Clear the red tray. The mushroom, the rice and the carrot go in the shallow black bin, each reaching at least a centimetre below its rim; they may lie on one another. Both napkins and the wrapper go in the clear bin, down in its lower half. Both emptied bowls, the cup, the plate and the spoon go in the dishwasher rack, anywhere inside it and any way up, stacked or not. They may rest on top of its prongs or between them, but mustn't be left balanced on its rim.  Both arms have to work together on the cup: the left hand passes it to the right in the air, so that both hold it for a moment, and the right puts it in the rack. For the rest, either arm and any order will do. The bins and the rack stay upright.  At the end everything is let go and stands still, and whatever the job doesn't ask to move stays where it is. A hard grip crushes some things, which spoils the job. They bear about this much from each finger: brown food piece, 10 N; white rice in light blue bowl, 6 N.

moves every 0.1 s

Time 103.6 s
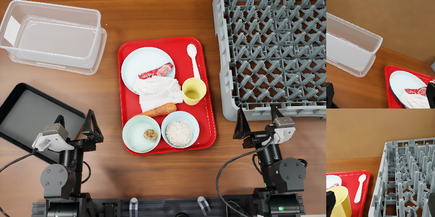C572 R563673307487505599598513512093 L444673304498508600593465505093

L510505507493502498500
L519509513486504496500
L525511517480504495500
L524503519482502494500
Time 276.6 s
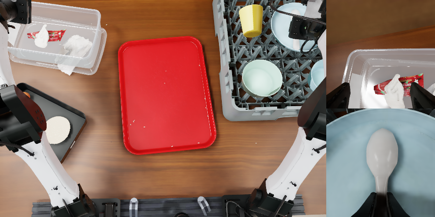C572 R612695384507581558599500487013 L394672389490570571597522492061

R500495500500500500523 L501478500504500501500
R501494501500500499517 L500478500504501502500
R501494501 L500478500504501502500
R501494501 L501478500504500501500
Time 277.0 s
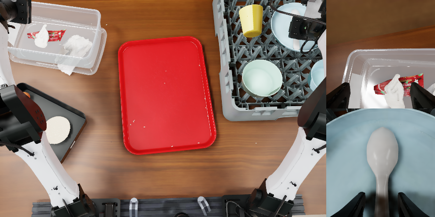C572 R612695384507581558599500487034 L394672389490570571597522492061

R501494501 L500478500504500501500
R501494501 L500478500504500501500
R501494501 L500478500504501502500
R501494501 L500478500504501502500
R501494501 L501478500504500501500
R501493502 L501478500504500501500
R501493502 L500478500504500501500
R501493503 L500478500504501502500
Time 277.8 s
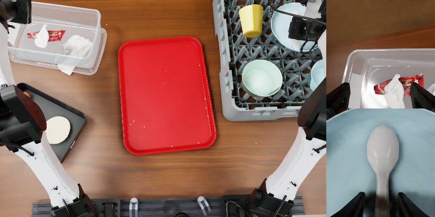C572 R612695383507582557599501487034 L394672389490570571597522492061

R501493503 L501478500504501502500
R501493503 L501478500504500501500
R501493503 L501478500504500501500
R501493503 L500478500504500501500
R501492503 L500478500504501502500
R501493503 L501478500504501502500
R501493503 L501478500504500501500
R501493503 L500478500504500501500
R501493503 L500478500504500501500
R501493503 L500478500504501502500
R500494503 L500478500504501502500
R500497501 L501478500504500501500
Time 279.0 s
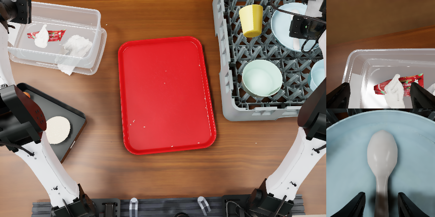C572 R612694384507581558599500487034 L394672389490570571597522492061

L501478500504500501500
L500478500504500501500
L500478500504501502500
L500478500504501502500
L501478500504500501500
L501478500504500501500
R500483500504500499500 L500478500504500501500
R500466501507500498500 L500478500504501502500
R499451500509500497500 L500478500504501502500
R499438499512500496500 L501478500504500501500
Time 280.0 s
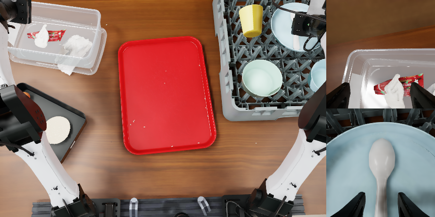C572 R612687384508579561599499487034 L394672389490570571597522492061

R499434497513500496500 L501478500504500501500
R498436495512500496500 L500478500504500501500
R498441493511500496500 L500478500504501502500
R497443492511500497500 L500478500504501502500
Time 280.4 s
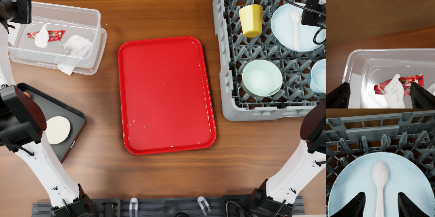C572 R612669383511570570599497487034 L394672389490570571597522492061

R498460493508500498500 L500478500504500501500
R498475495505500499500 L501478500504500501500
R499489497 L500478500504500501500
R500495498 L500478500504501502500
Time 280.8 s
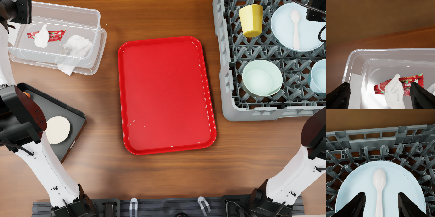C572 R611662382513566574599496487034 L394672389490570571597522492061

R500495498 L500478500504501502500
R500495498 L501478500504500501500
R500495498 L500478500504500501500
R500495498 L500478500504500501500
R500495498 L500478500504501502500
R500495498 L501478500504501502500
R500496498 L500478500504500501500
R500496498 L500478500504500501500
R500496498 L500478500504500501500
R500497498 L500478500504500501500
R501497499 L500478500504501502500
R500497499 L500479500504501501500
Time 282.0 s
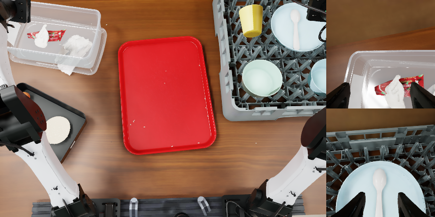C572 R611661382513566574599496487034 L394671389490569572597522492061

R500497498 L501483500504501501500
R501497498 L501484500503500501500
R500497499 L501485499503500501500
R500497499 L501486499503500501500
R501497499 L501485499503501501500
R500497499 L501486499503501501500
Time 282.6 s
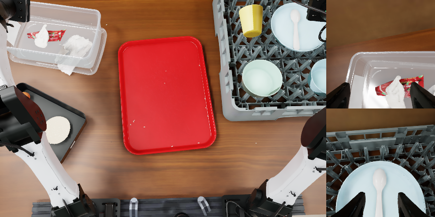C572 R611661382513566574599496487034 L394670389490569572597523492061

R500497499 L501487500
R501497498 L501488500
R500497499 L501487500
R500497499 L501487500
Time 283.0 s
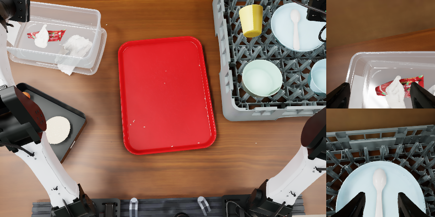C572 R611661382513566574599496487034 L394670389490569572597523492061

R500497499 L501488500
R500497498 L501487500
R500497499 L501487499
R500497499 L501487500
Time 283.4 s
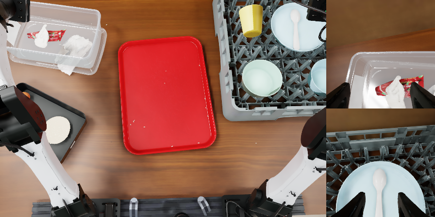C572 R611661382513566574599496487034 L394670389490569572597523492061

R500498499 L501488500
R501498499 L501487500
R501498499 L501488500
R500498499 L501487500
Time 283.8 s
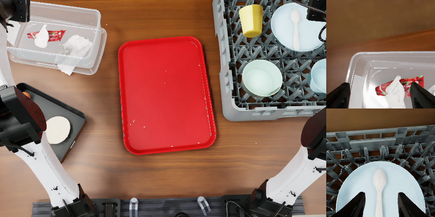C572 R611661382513566574599496487034 L394670389490569572597523492061

R501498499 L501488500
done
